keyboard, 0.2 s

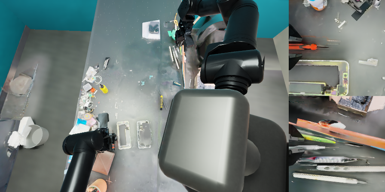R 250 864 656, 1 100 0, -98 1 -21, 14. L -190 847 -3, 0 100 1, 99 0 13, 22. Camera 897, 0 96 29, 100 0 0

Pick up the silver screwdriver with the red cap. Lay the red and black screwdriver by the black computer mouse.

R> f4 w1 x1 L> f12 w2 x1
